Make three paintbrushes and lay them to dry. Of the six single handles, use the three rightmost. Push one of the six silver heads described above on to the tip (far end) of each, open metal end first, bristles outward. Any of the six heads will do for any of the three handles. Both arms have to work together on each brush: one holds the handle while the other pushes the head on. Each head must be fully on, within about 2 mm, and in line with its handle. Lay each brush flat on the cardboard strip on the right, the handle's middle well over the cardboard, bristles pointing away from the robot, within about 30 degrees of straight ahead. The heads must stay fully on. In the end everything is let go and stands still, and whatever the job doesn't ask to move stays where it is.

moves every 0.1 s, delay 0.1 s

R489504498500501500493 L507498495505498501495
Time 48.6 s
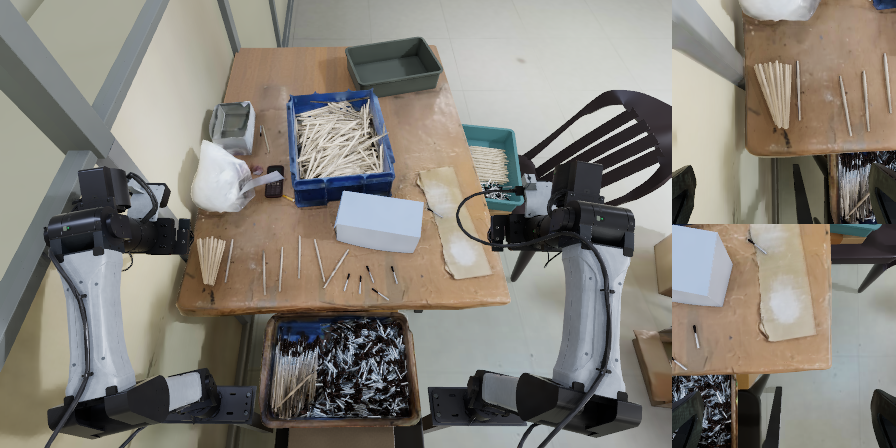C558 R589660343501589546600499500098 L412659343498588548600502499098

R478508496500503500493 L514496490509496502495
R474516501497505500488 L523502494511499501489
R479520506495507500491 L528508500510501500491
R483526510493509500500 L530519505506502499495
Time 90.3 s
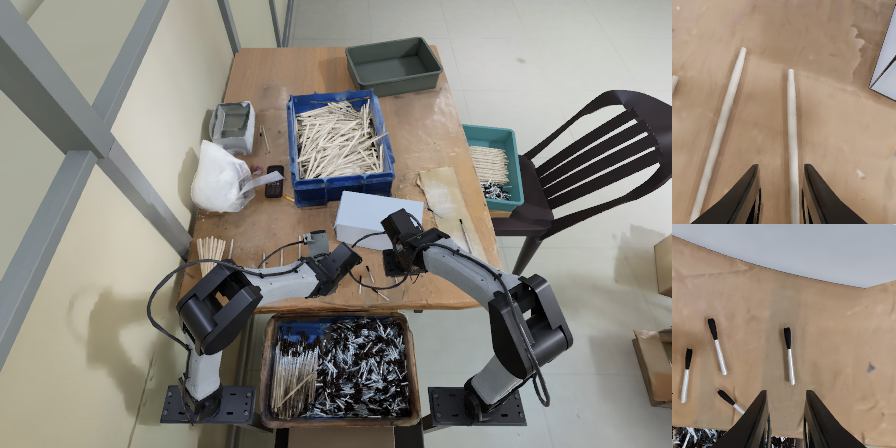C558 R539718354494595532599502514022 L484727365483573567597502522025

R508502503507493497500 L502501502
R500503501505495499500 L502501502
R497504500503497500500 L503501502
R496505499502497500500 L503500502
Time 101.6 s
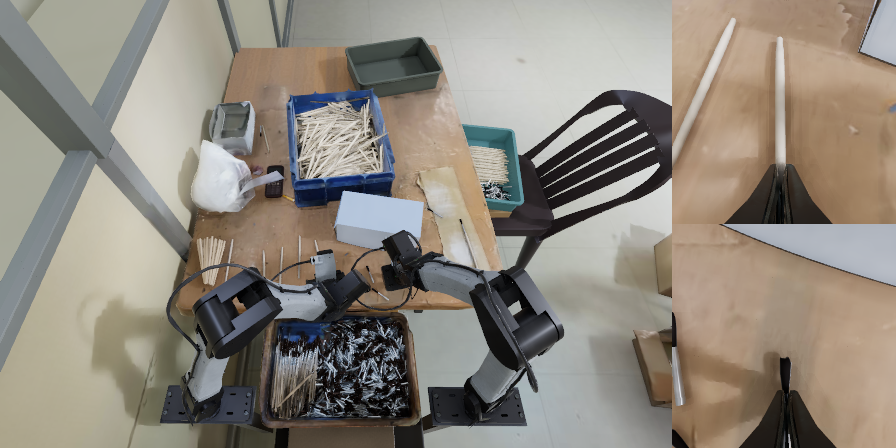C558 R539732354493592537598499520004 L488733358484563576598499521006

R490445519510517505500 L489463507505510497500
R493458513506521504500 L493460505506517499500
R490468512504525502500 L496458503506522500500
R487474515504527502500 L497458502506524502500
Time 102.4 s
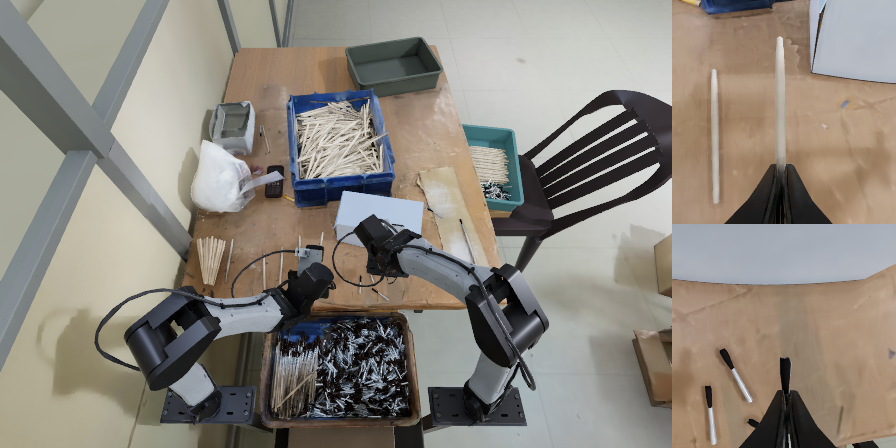C558 R531719355511593535598496482004 L484719355516560578598496483006

R473477520510533504500 L498476488506527501500
R473480519510533504500 L499477487507527500500
R472478521510532504500 L500478486507528499500
R470475521510532505500 L499480485507528499500
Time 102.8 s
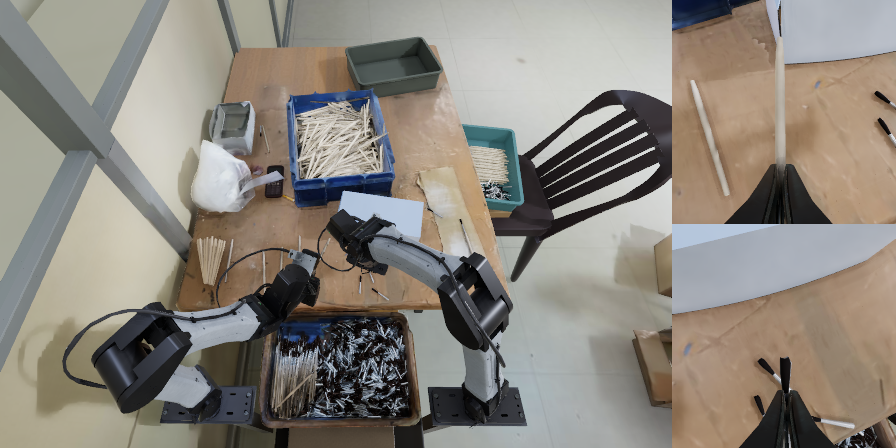C558 R522716358522592532589495454004 L482717350535560572591497458006

R468476523512531506500 L495483486507528499500
R468479523513530507500 L493485487508529498500
R479493516510523505500 L499492488506524498500
R490503510508516503500 L508496487505519499500
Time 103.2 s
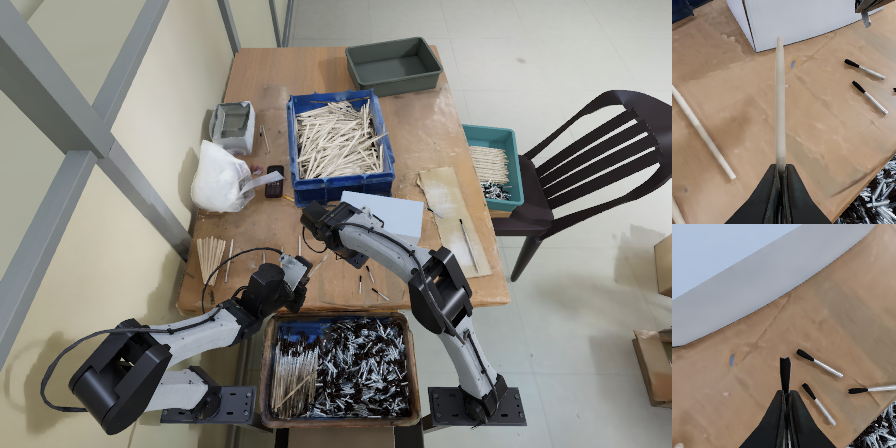C558 R512714362529591529573498432004 L478717345552560561577498437006

R499506505505510501500 L512498489504514499500
R501504504504506500500 L508500493503509499500
R502503503503504499500 L506501495502507500500
R502505502502503498500 L505499498503505499500
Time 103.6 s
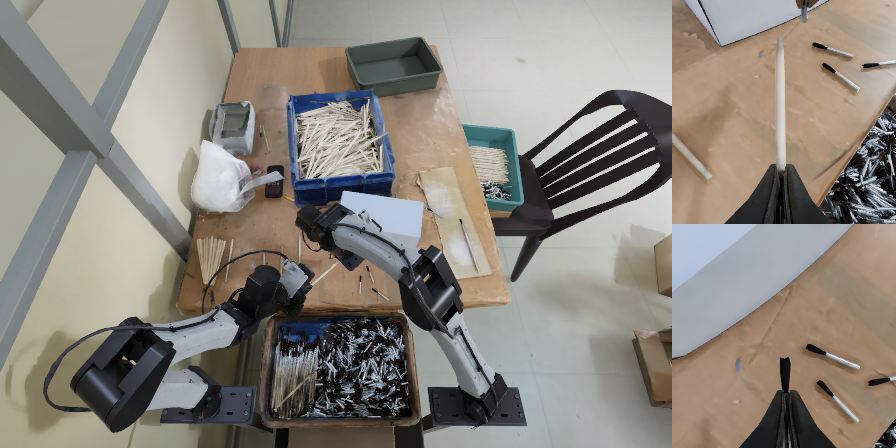C558 R511717362531591527566500425004 L480720341559561553568498426006

R503507501501503498500 L505497499503504499500
R503507501501502498500 L505497498503504499500
R502506501502502498500 L505497498503504499500
R502505502502502498500 L505497498503504499500
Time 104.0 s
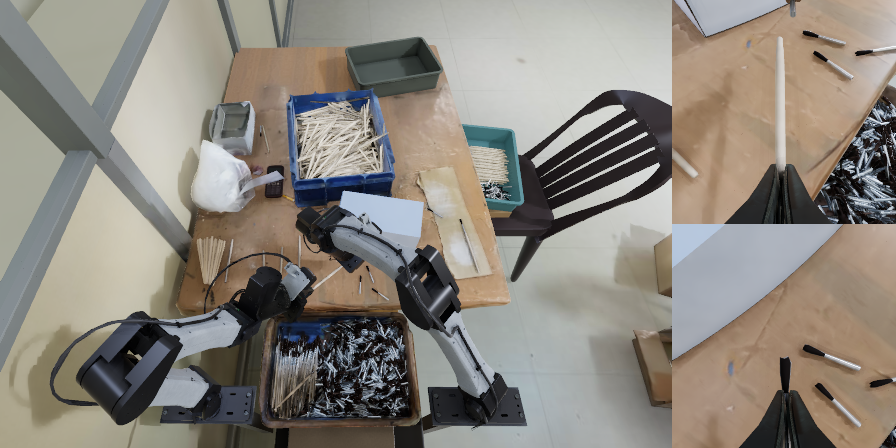C558 R511720362533591526564498423004 L481723340561562550565498424006

R502503502502502498500 L505495500503503499500
R501501502 L504492501504502498500
R501498503 L504490502504501498500
R501497503 L503489503504501498500
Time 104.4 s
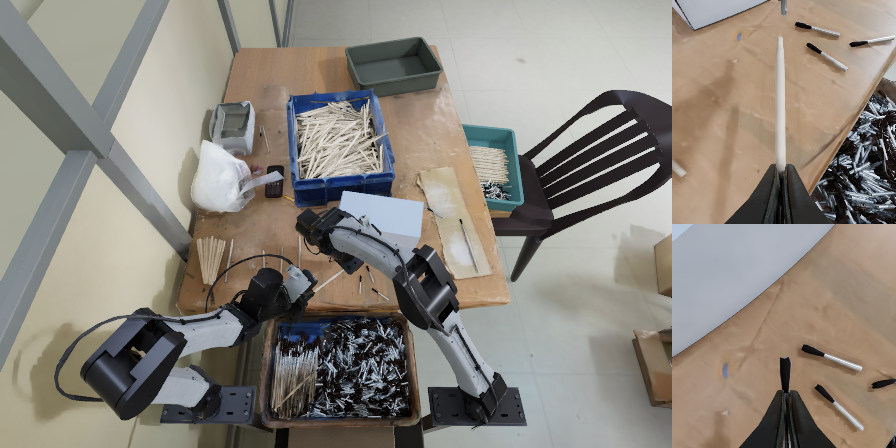C558 R511722362534591525563498423004 L482724339561563548563498422006

R501497503 L503489503504501498500
R501497503 L503489503504500498500
R502497503 L502490504504500498500
R501497503 L502490504504500498500
R502497503 L502490504504500498500
R501497503 L502490504504500498500
R501497503 L502490504504500498500
R501497503 L502491503503500499500
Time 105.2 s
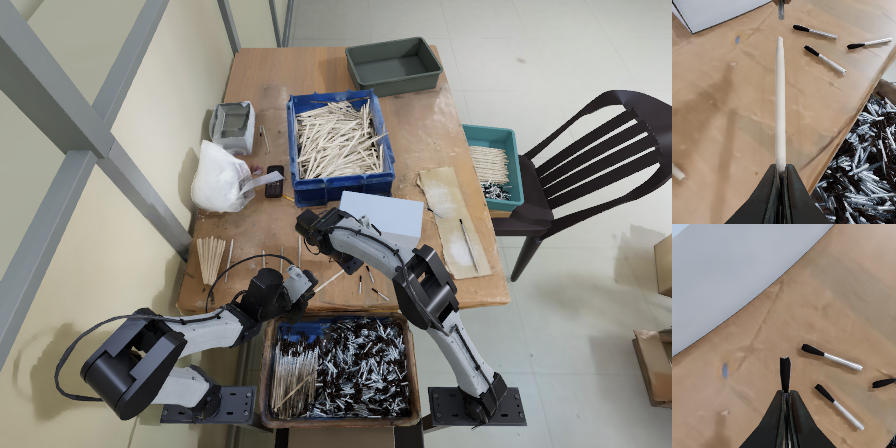C558 R511722362534591525563498422004 L482724339562562548563498422006

R501497503 L501492503
R502497503 L501492503
R501497503 L501492503
R501497502 L501492503
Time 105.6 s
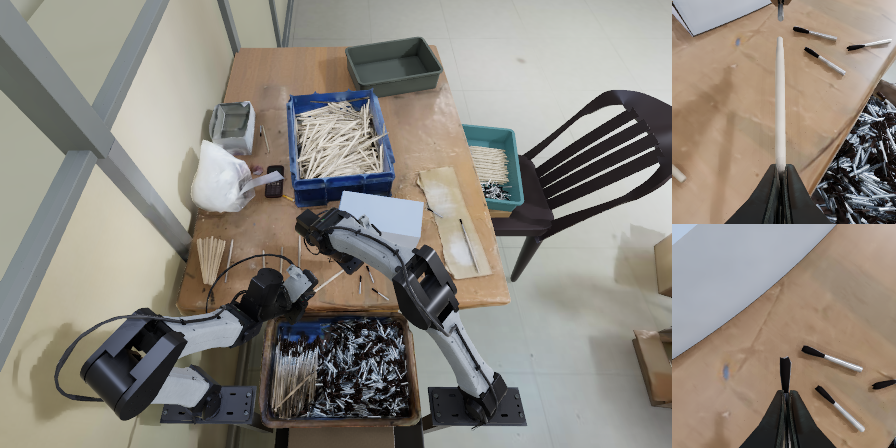C558 R511722362535590526563498422004 L482724339562562548562498422006

R501498502 L501492503
R500498502 L501494502
R500498502 L501496502
R500498502 L500498502
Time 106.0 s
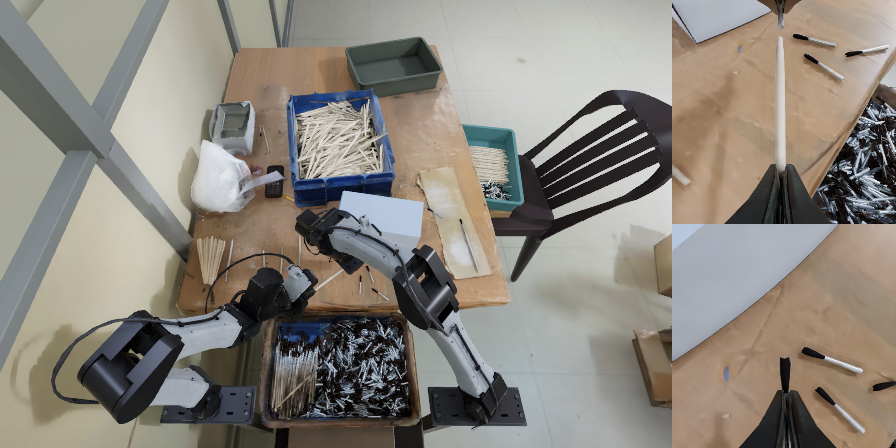C558 R512721362535590526563498422004 L482722339563560549562499422006

R500498502 L501498502
R500498502 L501498502
R500498502 L501498502
R500498501 L501498502
L501498502
R496499498 L500499501
R493500496 L500500500
R490500494
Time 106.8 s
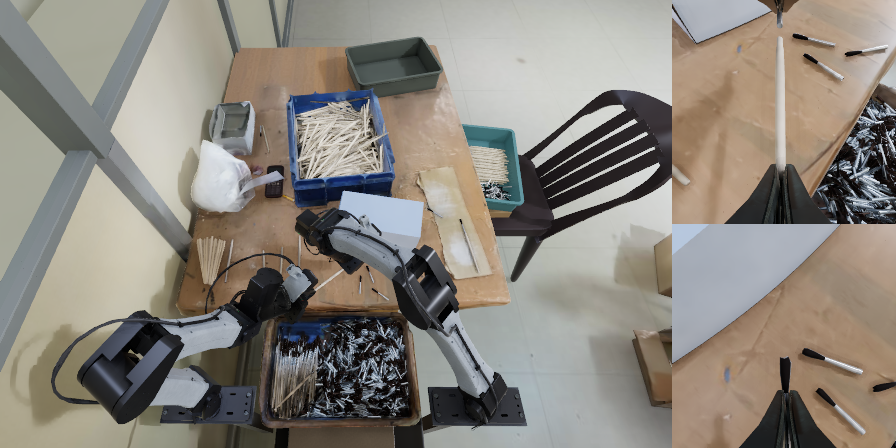C558 R511721362535590527563498422004 L482722339563560549562499422006

R489500493
R488498494
R488496494500500502500
R486495494499500504500
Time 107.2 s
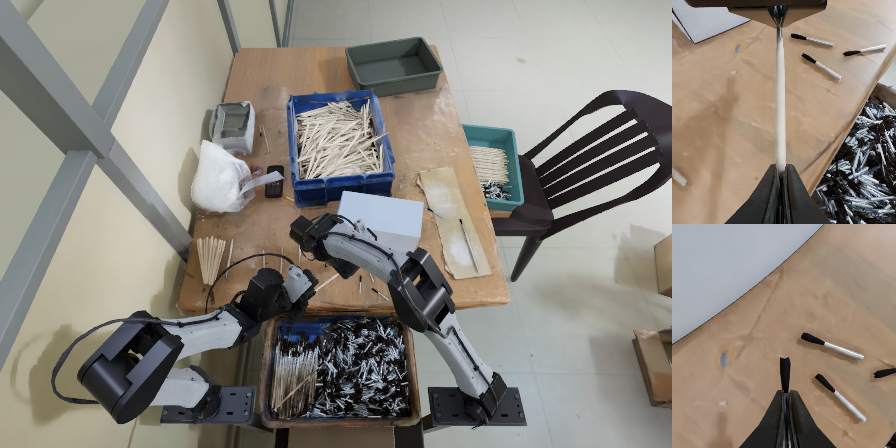C558 R509722360536589527563498422004 L483722339563561549562499421006

R485496492498500505500
R484496492497500505500
R482496490497500506500
R481497490496500507500
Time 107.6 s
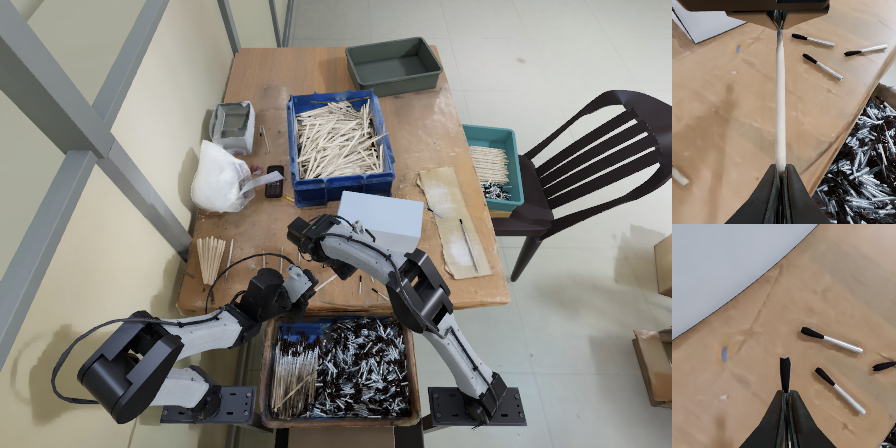C558 R508722359537589527563498422004 L482722339563561549562499422006

R482497490496500507500
R480496489496500508500
R478496488496499508500
R479496488496499508500
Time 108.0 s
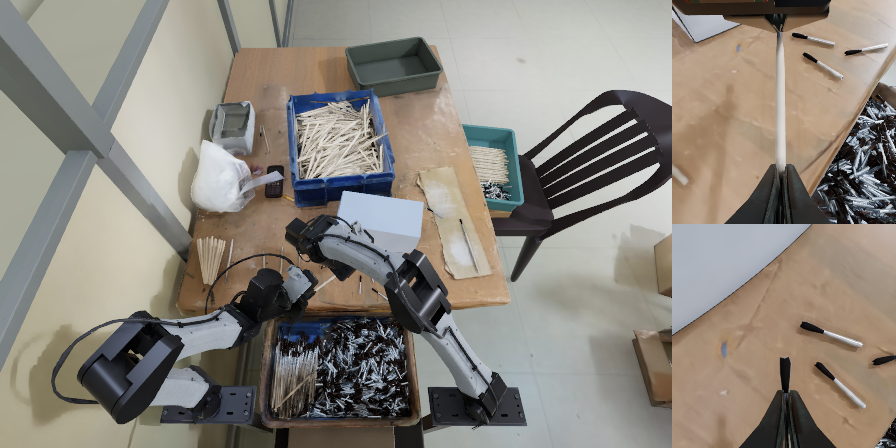C558 R507722358537589527562498422004 L482723339563561549562499422006

R479496488496499508500
R479496488496498508500
R479496488496498508500
R480496488496498508500
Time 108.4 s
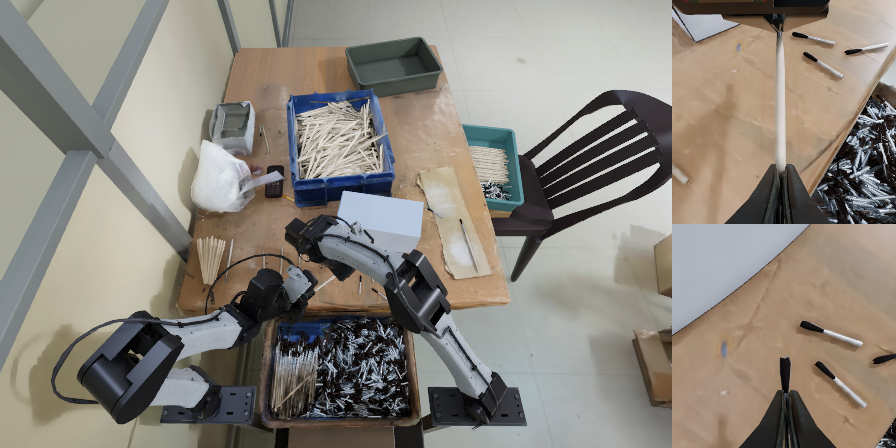C558 R507722358537589527561498421004 L482723339563561549562499422006

R480496488496498508500
R480496488496498508500
R480496488496498508500
R480496488496498508500
R488496494498498505500 L500500501500500500521
R496496500501498502500 L500500501500500500521
R498495502 L500500500499500500511
R505494506
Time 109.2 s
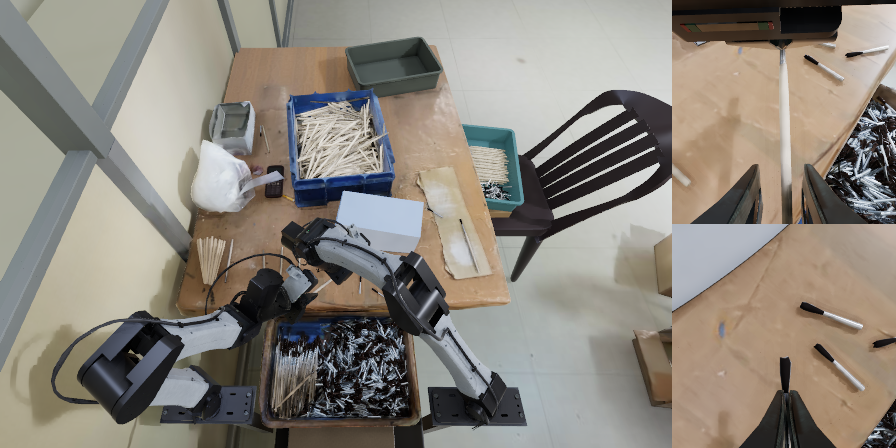C558 R504723356535590526563498423004 L482722339563560550562500422025

R519480517503500501500 L500490505501500499500
R531466527505499503500 L500479510503499497500
R544469524505496503500 L501473512504499497500
R552472517505493502500 L502470515505498496500
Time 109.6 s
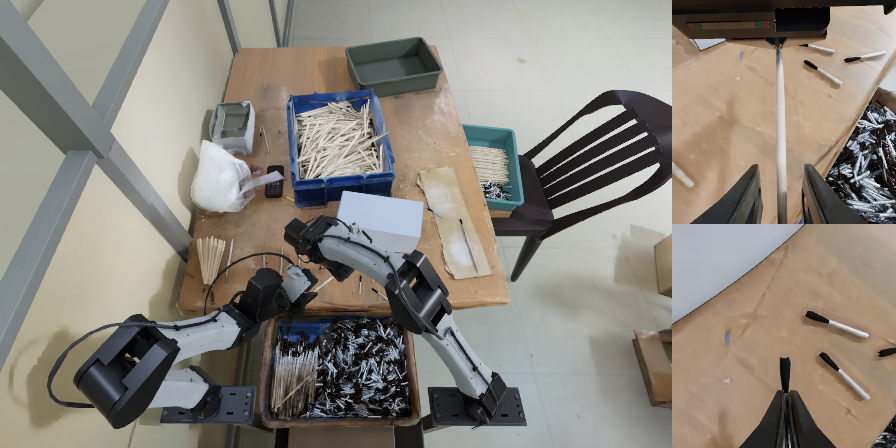C558 R507722359533591527564500423004 L483720339563558551562500422025

R554480506503490499500 L500473514504498497500
R550489494501487499500 L495475512502495498500
R548495485499485499500 L492474512500492498500
R539493484498486500500 L492477512500492498500
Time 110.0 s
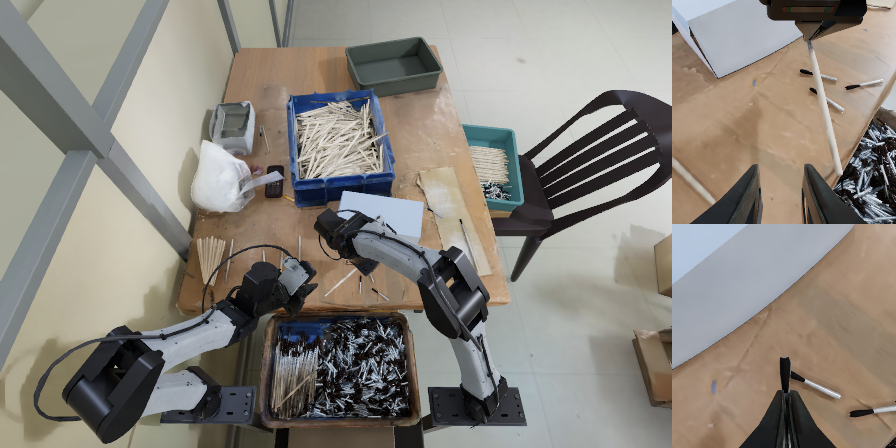C558 R521720361527591533569505428004 L483712342564555554564501423025

R537491485499486500500 L493487513498489499500
R539492485500485500500 L493498513495487502500
R545494482500484499500 L494505512493486504500
R534493488500488499500 L496503511495489503500
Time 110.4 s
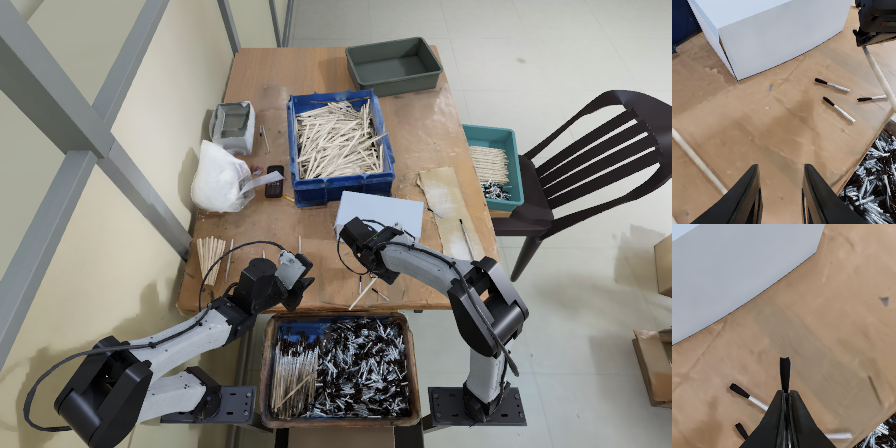C558 R533720355522591535578505438004 L480709344559556559571499430025

R534493493501486498500 L496505512496488503500
R538495496502484499500 L494506515496486503500
R547496494501483498500 L494507517495484503500
R546495504501481497500 L492506520495481503500
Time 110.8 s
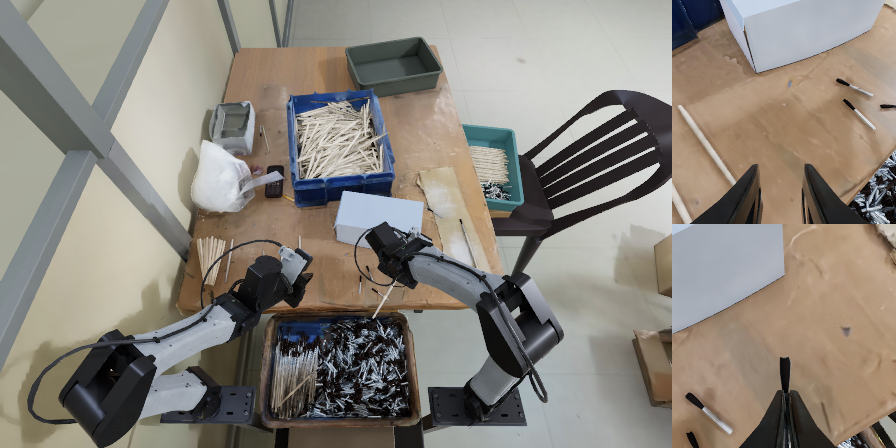C558 R544720353518590539585507447004 L479710347550559563579498439025

R542496514500479497500 L491505522496479503500
R535499515499480496500 L491504520497481502500
R528497520500481497500 L491504520497481502500
R522495527501482498500 L491505520496480502500
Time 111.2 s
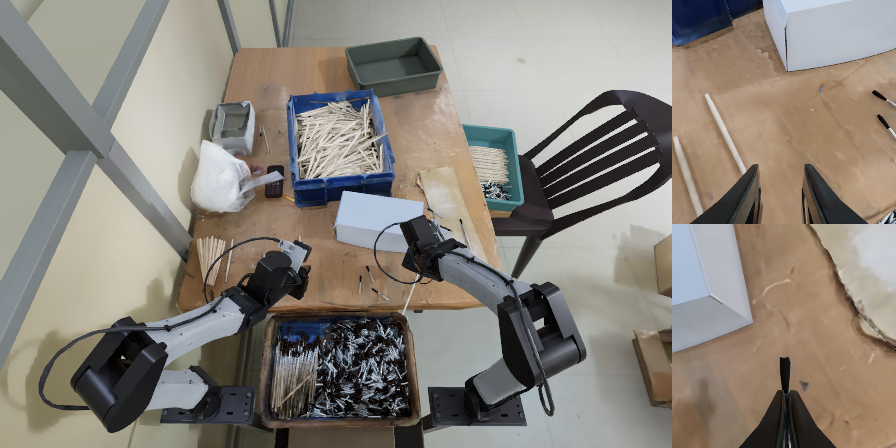C558 R556720359513589543591506460004 L477711353538562569589498454025

R520494531501485498500 L492505520496481502500
R523494534502484498500 L491505520497481502500
R526490537503484499500 L491506520497481502500
R531489537504483498500 L491506520497480502500
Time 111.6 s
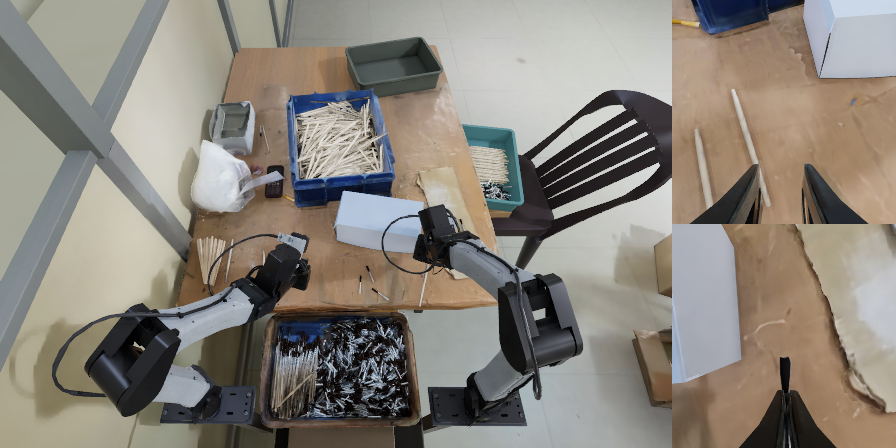C558 R564721367509589544596504472004 L475713358524564573596497471025

R521490528503486499500 L493505514498485502500
R522493525501485499500 L492500517499484500500
R527495526500483499500 L489498521499482499500
R528495524500485499500 L490498521500483499500
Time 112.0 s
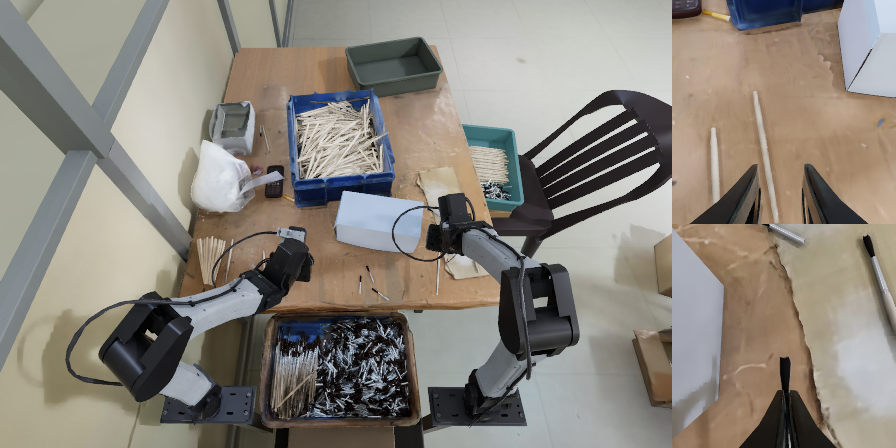C558 R571721375505589545599503483004 L473713363513566574599497486025

R528495525500484499500 L487503520499483499500
R527493529502483500500 L483508519498482500500
R531492534503483500500 L480511521497481501500
R522493523503487500500 L483509516498485501500
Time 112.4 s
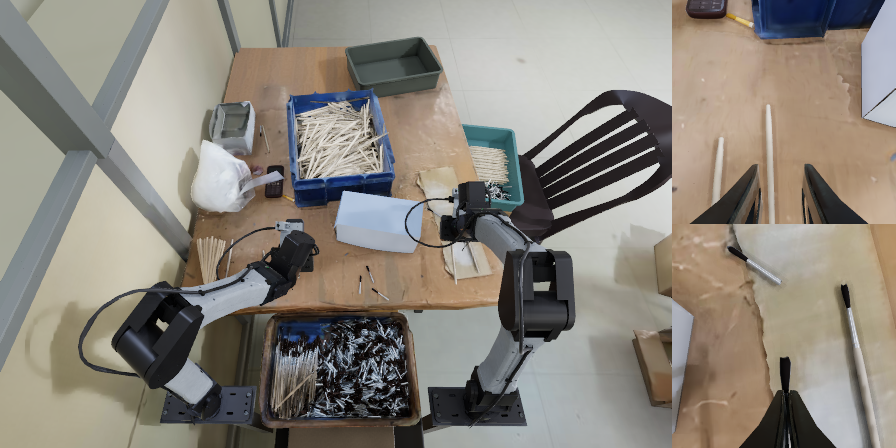C558 R581722384501590544600501495004 L472714368503566575600494501025

R522495523504486500500 L487506510499490501500
R525496526506485500500 L491505505499495502500
R527496526506486500500 L492505504499496503500
R516509513502491500500 L493507504498497503500
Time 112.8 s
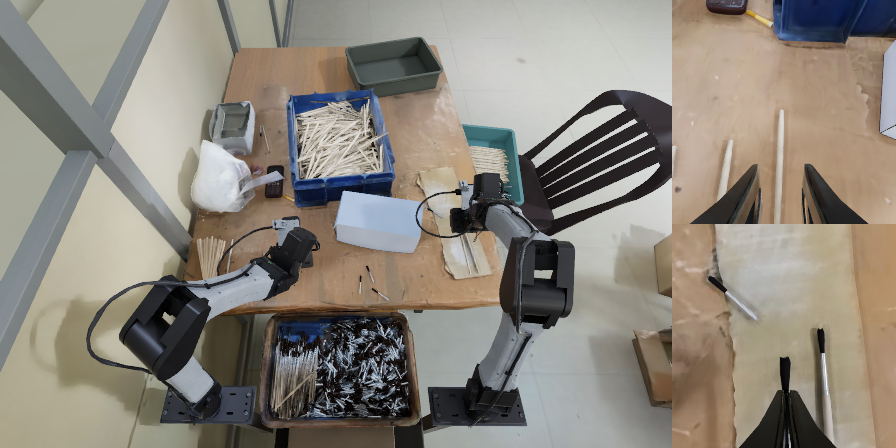C558 R588723391496589545600501506004 L470715370498566575599493508025

R502519504499495500500 L493508503498498503500
R497527500498498500500 L494509502498498504500
R496532497497499500500 L494509501497499504500
R497525494497499500500 L495510501497499504500
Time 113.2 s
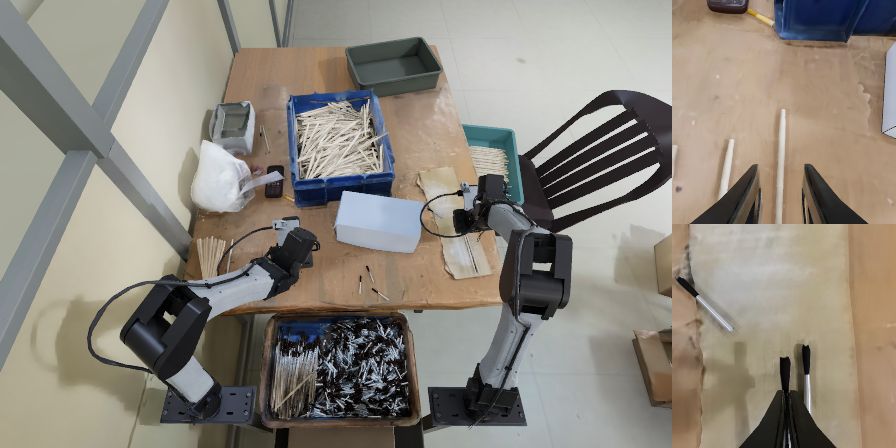C558 R590729394495589545599501510004 L470715370498566575599493509025

R500517492497500501500 L495511501497499504500
R504507495499501500515 L495512500497499504500
R504503497500501500515 L496512500497500504500
R505489501502501500509 L496511499497500504500
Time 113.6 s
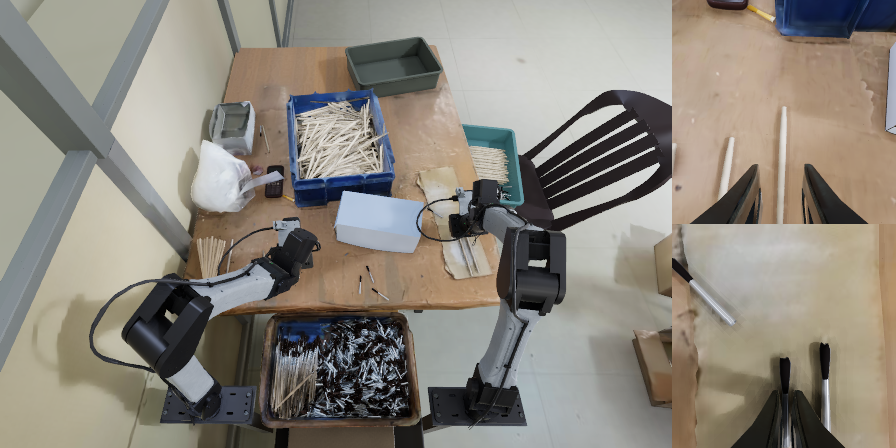C558 R588733393494590543599501511014 L470716370498567574599494509025

R506474505504501500500 L496512499497500504500
R506461510507501499500 L496512499497500504500
R503446513510497499500 L496513498497500504500
R499433516513493500500 L496513498497501504500
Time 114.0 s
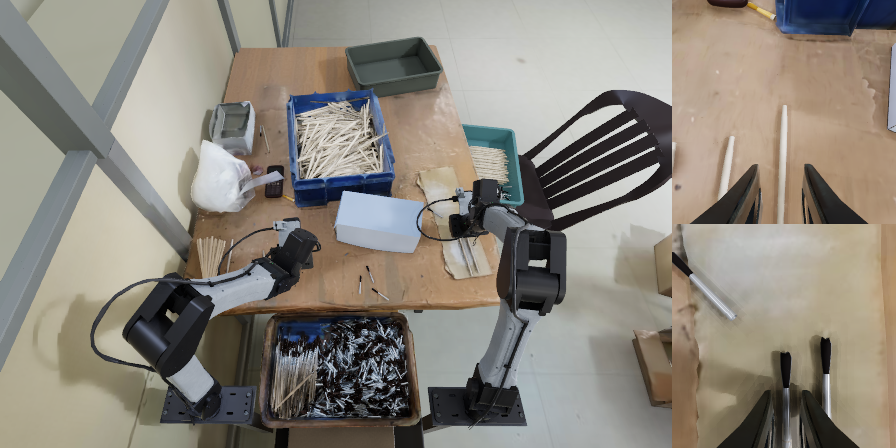C558 R588733392494591541599501511018 L469717370497567574599494509025

R499437515512493500500 L496512498497501504500
R492448501507490500500 L495514497496501504500
R485461483500488500500 L496516495496501505500
R478471474497486500500 L496517495495501505500
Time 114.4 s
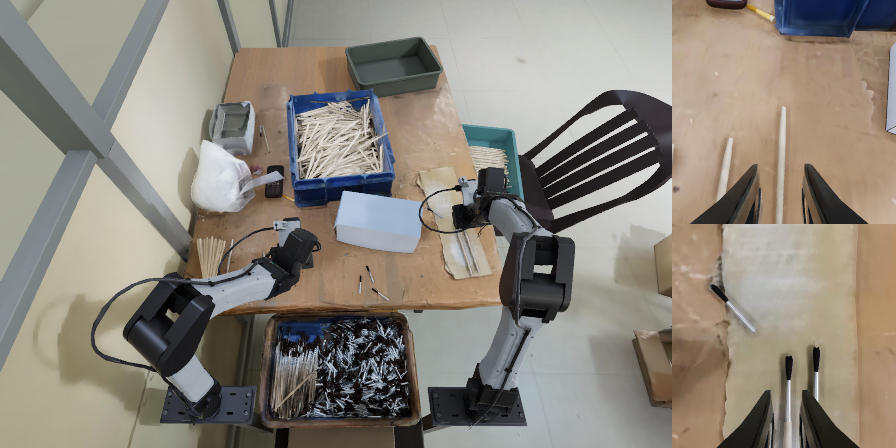C558 R587722392492590543599501516018 L470717370498567574599494509025

R475476474498486500500 L495518495495501505500
R475483472498487500500 L495517495496501505500
R476490465496487498500 L496517495496502504500
R476493462495486496500 L496517494495502505500
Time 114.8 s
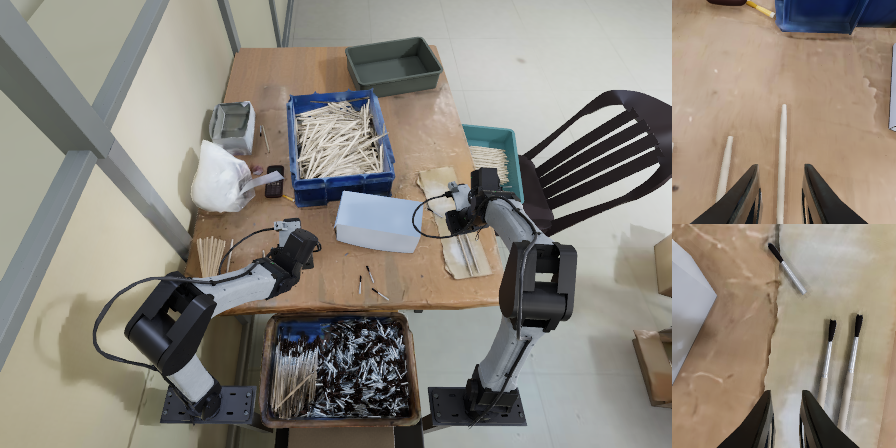C558 R579718383489593535596501528018 L470718370497567574599494509025

R482491469497488495500 L495518493495502505500
R481489471498488495506 L496518493495502505500
R480490469498488495506 L496519493495502505500
R476492465496486496500 L496519493495502505500
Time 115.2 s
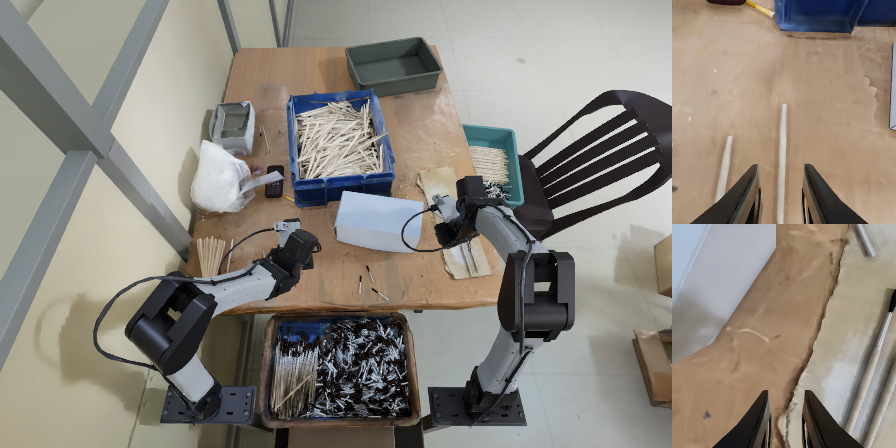C558 R571718373488596526592501540022 L470718370497567574599495509025

R474492466496486496500 L496519492495503505500
R473492468497486496500 L497518492495503505500
R473492468497487496500 L497518492495503505500
R471486475499489497500 L498518493495503505500
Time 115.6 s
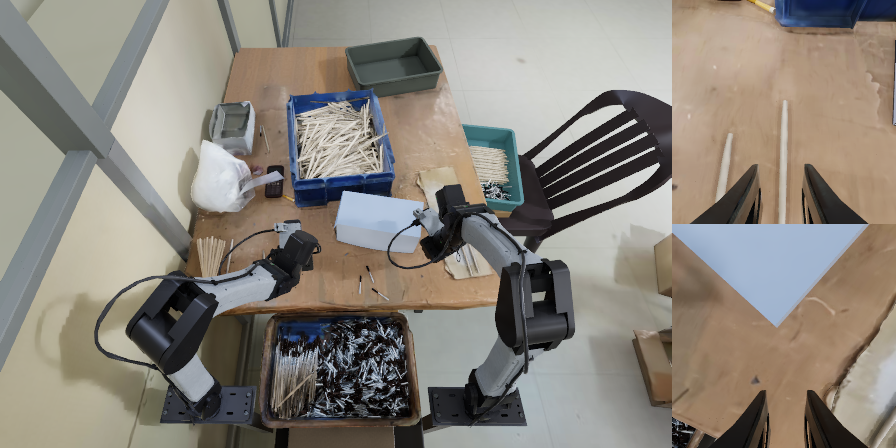C558 R560718362488598518584500554023 L469719370497568574600495508025

R470481482500492498500 L498519492494503505500
R479482490502496499500 L498519492494503505500
R481490496500497499500 L498518492495503504500
R481497499498496498500 L498519491495503505500
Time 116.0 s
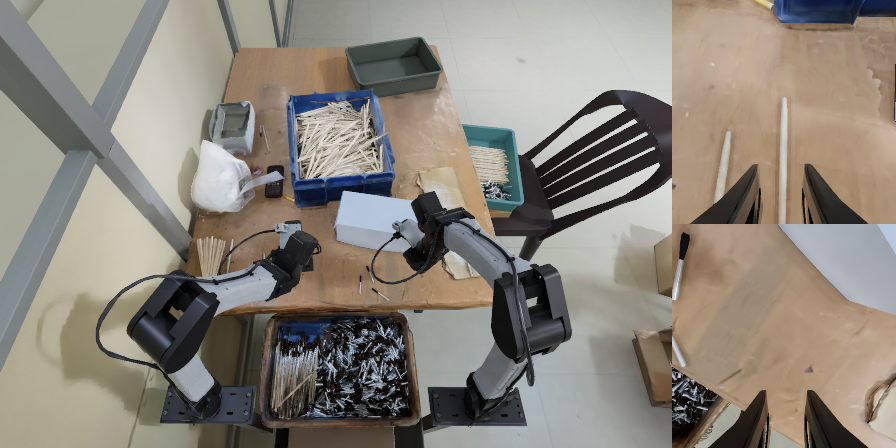C558 R550717354490599512578500563023 L470720370498568573600496507025

R472498494497493497500 L498519491495503505500
R467500489496491496500 L498519491495503505500
R467497485496491496500 L498519492495503505500
R466496489498491497500 L498519492495503505500
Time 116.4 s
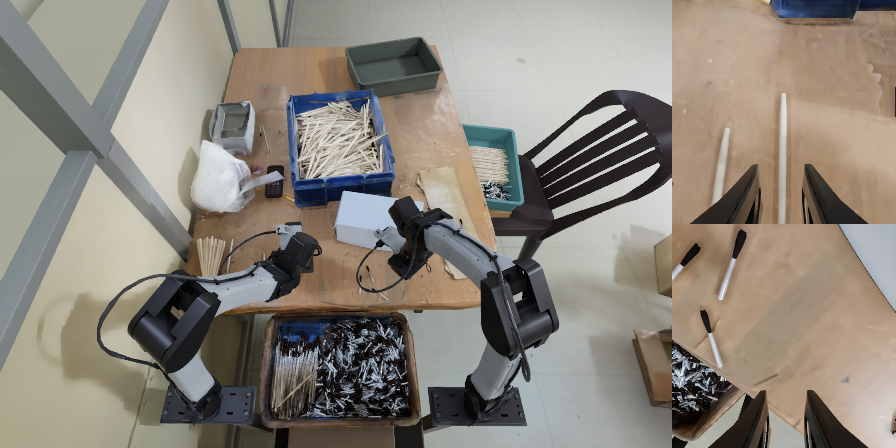C558 R540718350494600505570501571023 L470721369498569573600496506025

R468499491499492497500 L498519492495503505500
R471501493500493497500 L498518492495503504500
R479500495500495498500 L498517492495502504500
R490503498500498498500 L498517492495502504500
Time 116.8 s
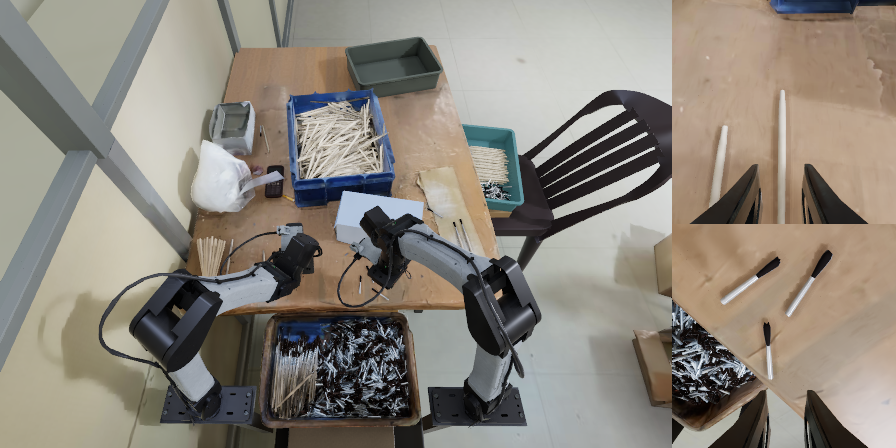C558 R529720344498600502561500579023 L470722369498569572600497506025

R498506499 L497517492495502505500
R502508500499501499500 L497517492495502504500
R504510498 L497516492495502504500
R505512496498501498500 L497517492495502504500
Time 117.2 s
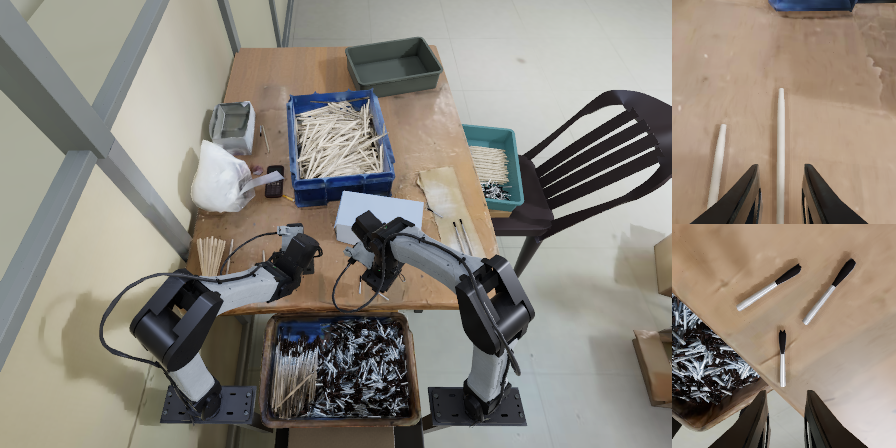C558 R527721343499600501560499580023 L470722369498569572600497505025

R505512494498501498500 L497516492495502504500
R505512494497501498500 L497517492495502505500
R505512494 L497517492495502505500
R505511495 L497517492495502505500
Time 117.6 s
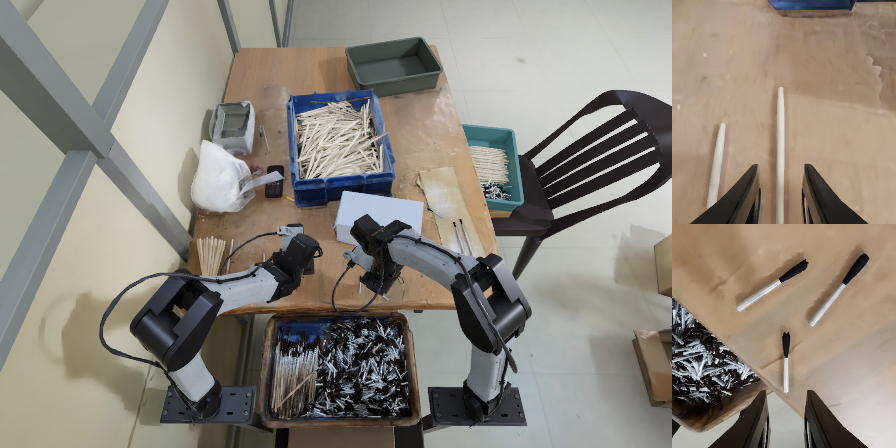C558 R527724342501600500559500580023 L470722368499569572600497505025

R505508495 L496516493495502504500
R505506497 L496515493495502504500
R505504498 L496513494496502504500
R505504498 L497511495497501503500
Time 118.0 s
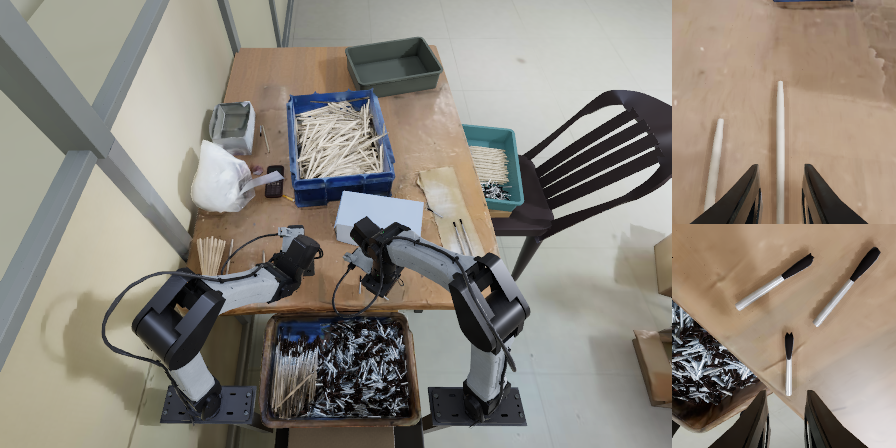C558 R527726341501600499560500580023 L471724368499570571600498504025

R505504498 L496511495497501503500
R505504498 L496511495497501503500
R505504498 L497510495497501503500
R505504498 L497509496497501503500
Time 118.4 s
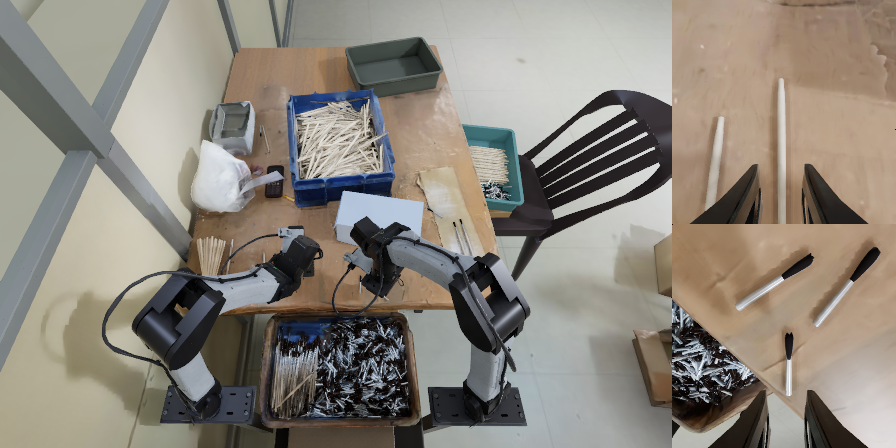C558 R527726341501600499560500580023 L470724368498571571600498504025

R504503498 L497509496497501503500
R502501500 L497509496497501503500
L497509496497501503500
L497509496497501503500
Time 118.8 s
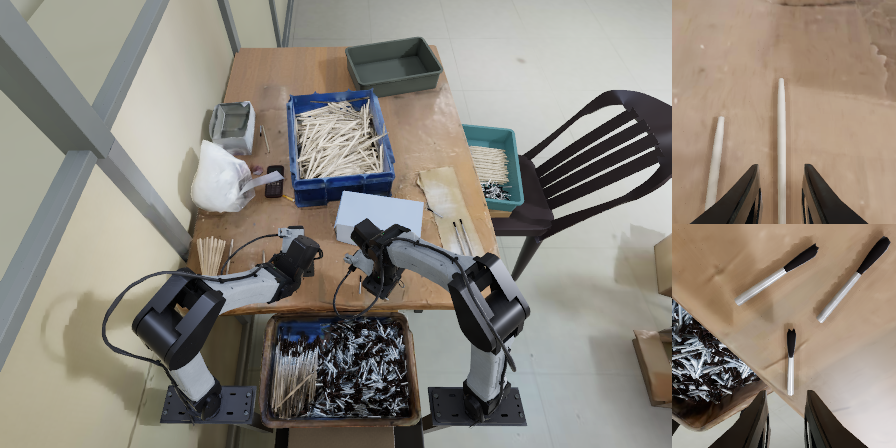C558 R528727340502600499560500580023 L470724368498571571600498504025

L498508496497501503500
L498505497
L499503498
hold
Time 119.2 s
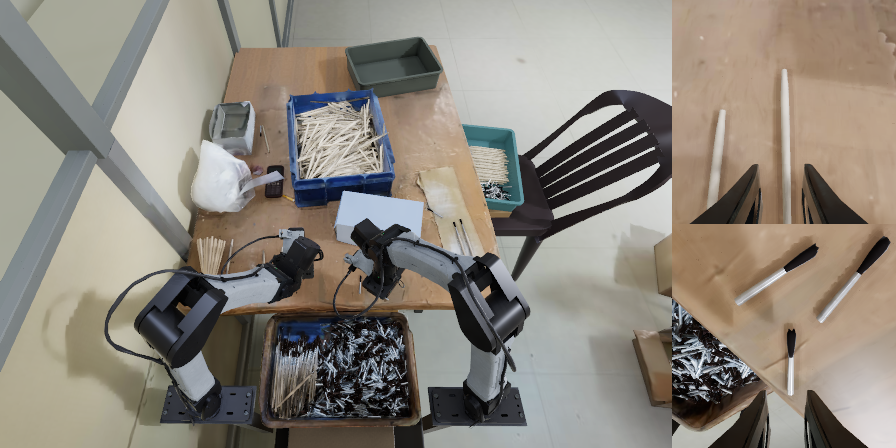C558 R528727340502600499560500580023 L470726367497572569600501504025

hold
R507506505500499500500 L496508500501496500500
R512512508 L493513500502493499500
R514513506 L492513500503492499500
R509514500498497499500 L496512500502496500500
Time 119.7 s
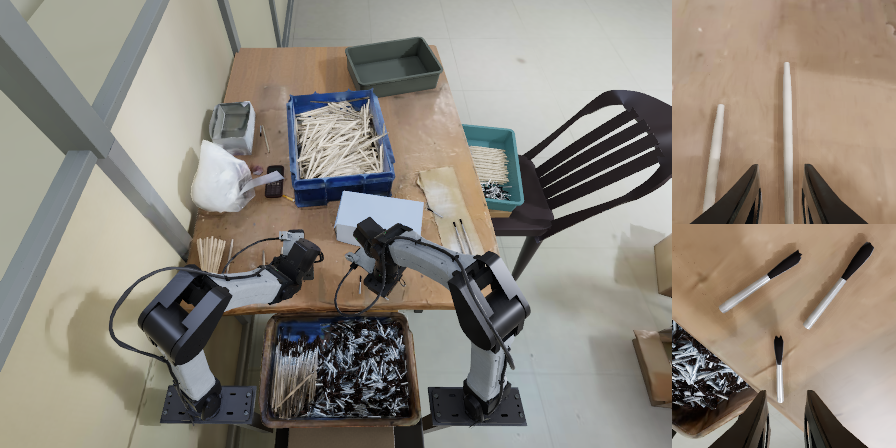C558 R529728343501600500561500579023 L469729366496572569600501505025

R501513497499497500500 L500510500501499500500
R498513496 L502511499500501500500
R499510495 L502508499
R499508495 L502507500
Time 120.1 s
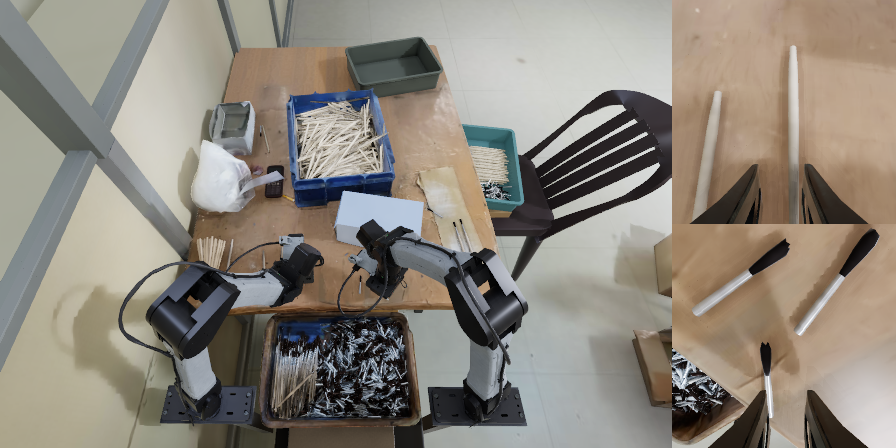C558 R530732343501600499561500580023 L469733366495572569600501506025

R498507496 L502507500501502500500
R498509496 L502508500
R497510495 L501509499
R496510494499499499500 L501512498
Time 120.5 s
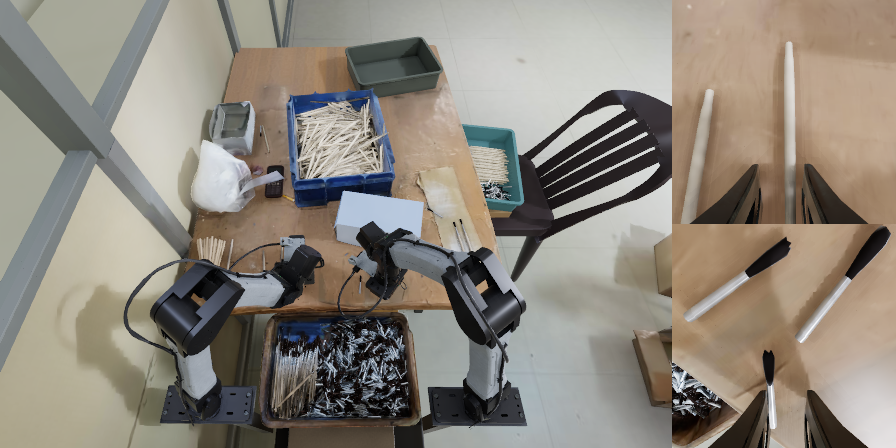C558 R530734343501600500560500580023 L469735367496571570600500505025

R497507494 L500512496
R498506494 L499512495497501501500
R498506494 L498512494496501501500
R498506494 L498512494496501501500
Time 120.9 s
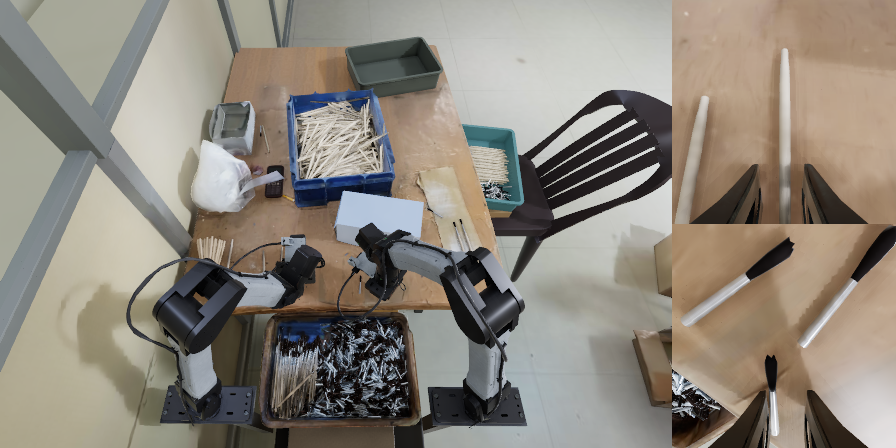C558 R530735343501600500561499580023 L470735368496570571600500505025

R498506494 L498512494496501501500
R498506494 L498512494496501501500
R498506494 L498512494496501501500
R498506494 L498511495496501501500
R498506494 L498511495497501501500
R498506494498499499495 L498511495497501501495
R498506494498499499495 L498511494496500501495
R498506495498499499490 L498511494496501500490
R499506495498499499490 L499511494496501500490
R499506495498499499492 L499511494496501500491
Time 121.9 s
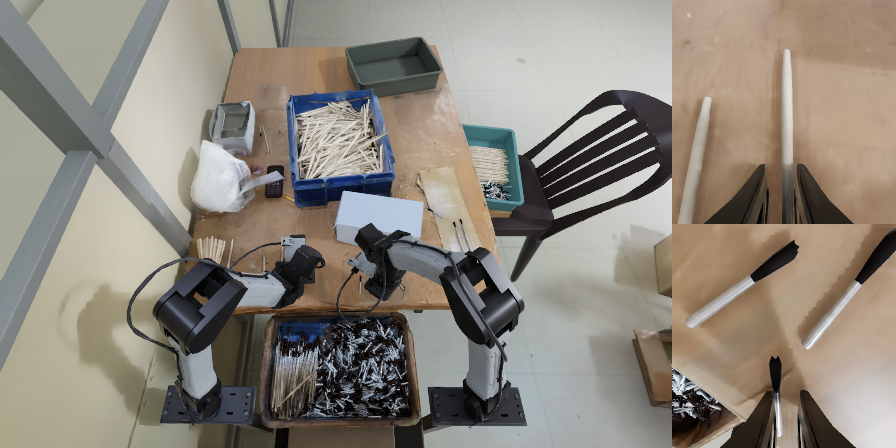C558 R530735343501600500560499580013 L469735368495570572600501505015

R499506495498499499494 L500511494496501499494
R499506495498499499495 L500511494496501499495
R500506495498499499495 L500511494496501499495
R500506495 L500511494496501499495
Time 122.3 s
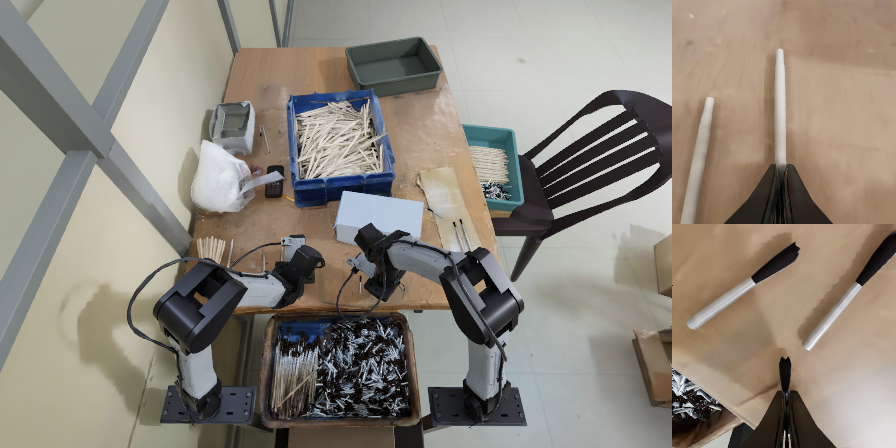C558 R529735343501600500560499580004 L469735368495569572600502506006

R500506495 L501511494496501499495
R500506495498500499505 L500511494496501499495
R500506495 L501511494496501499505
R500506495 L501511494496501499500
R500506495 L500511494496501499500
R500506495 L500511494496501499500
R500506495 L500511494496501499500
R500506495 L500511494496501499500
R500506495 L500511494496501499500
R500506495 L500511494496501499500
R495485503503499502500 L505499499498501497500
R490464511507499504500 L509486504500501496500
R489452512507506505500 L512474508502501494500
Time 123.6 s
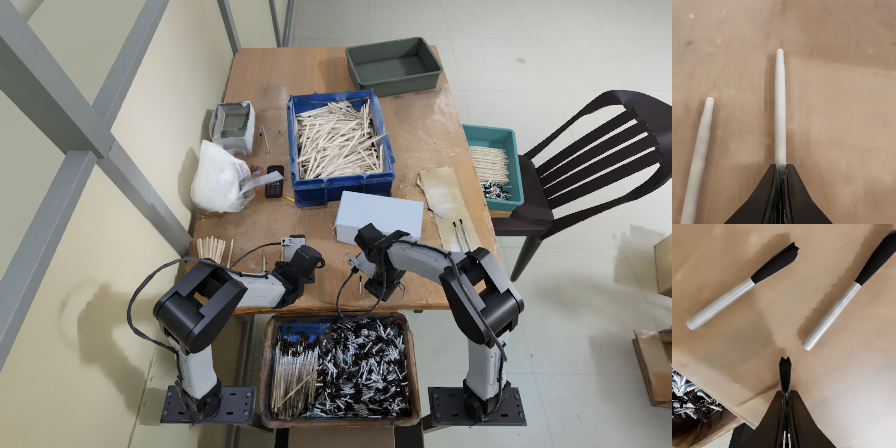C558 R530735342501600499561500579004 L469735368495570572600502506006

R487441515509513507500 L515461513505501491500
R487443515509519508500 L506460512505501492500
R489451511507523507500 L496459512505500494500
R491460509505525505500 L492464505504503497500
